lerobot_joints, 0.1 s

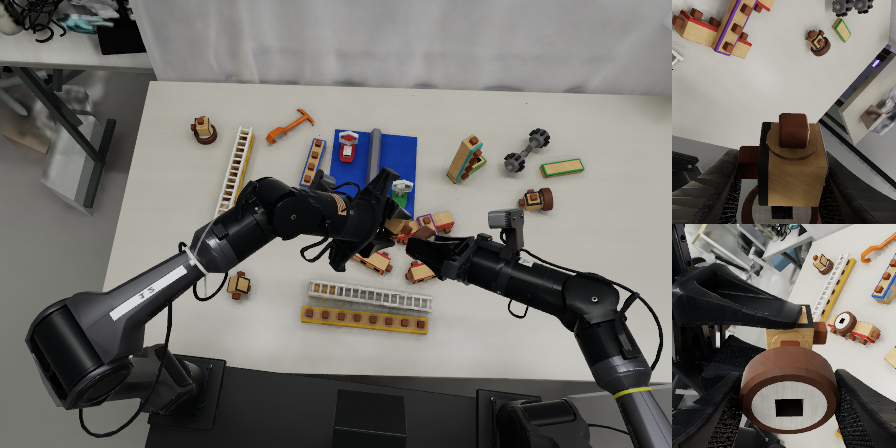R joints 14 59 -39 75 50 -41, 219 -79 314, 39 85 -35, 46 -51 -73, 51. L joints -43 84 -73 -29 43 -80, 245 -33 306, 25 -70 -67, 67 -37 64, 42. Camera -38 35 950, 39 3 -92, 11 -99 2
{"right_j1.pos": 13.9, "right_j2.pos": 59.4, "right_j3.pos": -39.2, "right_j4.pos": 75.3, "right_j5.pos": 49.8, "right_j6.pos": -40.8, "right_grip.pos": 51, "left_j1.pos": -43.4, "left_j2.pos": 84.1, "left_j3.pos": -73.3, "left_j4.pos": -29.4, "left_j5.pos": 43.3, "left_j6.pos": -79.6, "left_grip.pos": 42}

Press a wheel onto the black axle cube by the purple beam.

{"right_j1.pos": 14.3, "right_j2.pos": 59.5, "right_j3.pos": -39.1, "right_j4.pos": 76.2, "right_j5.pos": 48.9, "right_j6.pos": -40.9, "right_grip.pos": 11, "left_j1.pos": -43.4, "left_j2.pos": 84.1, "left_j3.pos": -73.3, "left_j4.pos": -29.4, "left_j5.pos": 43.3, "left_j6.pos": -79.5, "left_grip.pos": 0}
